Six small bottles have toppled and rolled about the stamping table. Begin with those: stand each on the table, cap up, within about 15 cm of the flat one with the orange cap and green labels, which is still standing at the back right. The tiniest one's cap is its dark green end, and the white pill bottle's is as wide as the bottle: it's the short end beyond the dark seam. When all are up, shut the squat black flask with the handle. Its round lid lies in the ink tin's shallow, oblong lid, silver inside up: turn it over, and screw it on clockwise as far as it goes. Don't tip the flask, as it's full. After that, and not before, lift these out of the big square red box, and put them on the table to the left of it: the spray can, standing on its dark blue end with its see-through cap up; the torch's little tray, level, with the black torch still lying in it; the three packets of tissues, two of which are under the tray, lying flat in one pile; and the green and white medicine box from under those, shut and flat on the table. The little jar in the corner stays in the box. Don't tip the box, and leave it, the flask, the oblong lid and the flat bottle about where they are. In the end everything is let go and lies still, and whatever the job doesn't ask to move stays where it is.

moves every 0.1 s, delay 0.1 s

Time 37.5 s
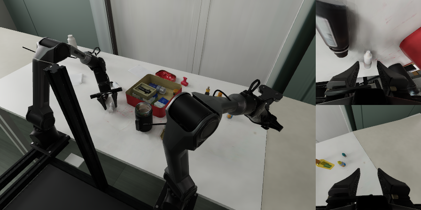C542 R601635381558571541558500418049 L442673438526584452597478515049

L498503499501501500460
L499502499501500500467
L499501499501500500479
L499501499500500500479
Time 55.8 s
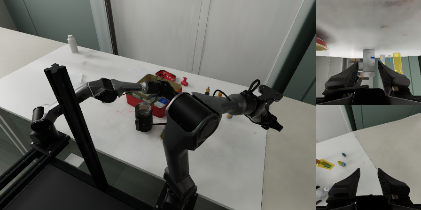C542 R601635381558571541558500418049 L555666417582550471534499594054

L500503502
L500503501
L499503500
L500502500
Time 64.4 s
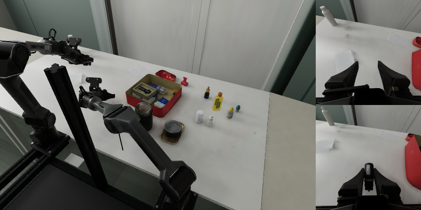C542 R428667461507553584600499492025 L404636488514571569598499481054

R501494500
R500497500
hold
hold
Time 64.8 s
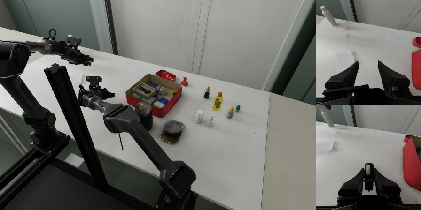C542 R428665461508553585600499491025 L404636488514571569598499481054

hold
R510494501497499494490
R521489503495498488490
R538481504490496479490
R554476505487495473490
R567476504483492468490
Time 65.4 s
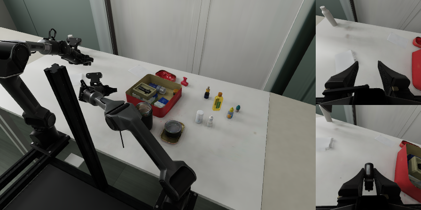C542 R434660462513556582599484496025 L404636488514571569598499481054

R573478503480490467490
R576482500477487467490
R577486498476485468490
R577492495474483470490
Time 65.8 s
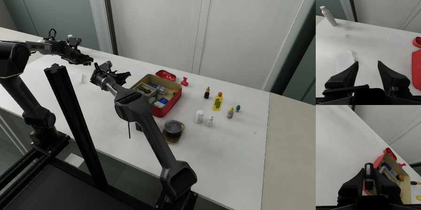C542 R458649463526565571586451514025 L404636488514571569598499481054

R577496493473482471490
R577499492473480473490
R578501490472480474490
R579504489472478476490
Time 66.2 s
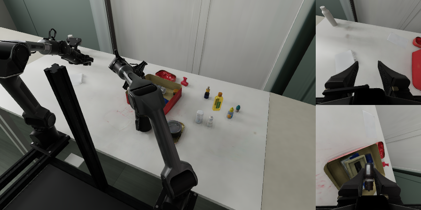C542 R483645462535574557560435547025 L404636488514571569598499481054

R579506489472477478490
R579508488472475479490
R579510488473474480490
R579514487473473482490
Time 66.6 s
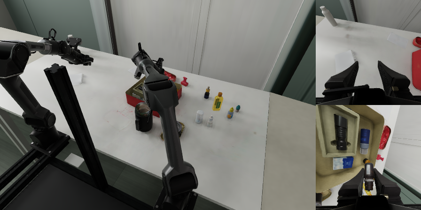C542 R510645459542580543528444578025 L404636488514571569598499481054

R578517488473472483490
R575522490474470485490
R572527491475469486490
R565532492477470488490
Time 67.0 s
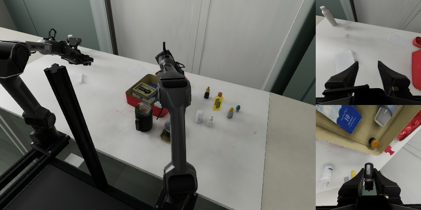C542 R537649454546583531492469595025 L404636488514571569598499481054

R560536492479472489490
R549542494482476491490
R542546494484479493490
R526547497489485496490
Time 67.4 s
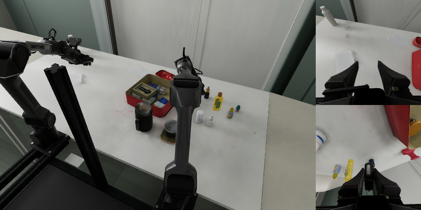C542 R557657451547584526462493592025 L404636488514571569598499481054

R515546499493491498490
R506539500496496499490
R502534500
R500527500
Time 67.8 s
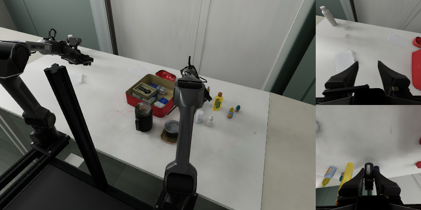C542 R562668451547585524452501588025 L404636488514571569598499481054

R500522500
R499514499
R499509499
R499508499500500501524
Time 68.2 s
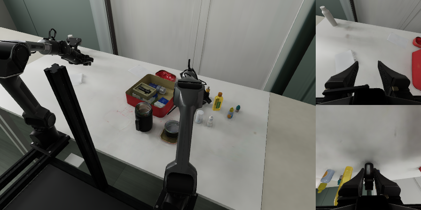C542 R563672451547585524452502588025 L404636488514571569598499481054

R499508499500500501524
R499508499500500501518
R499508498
R499508498
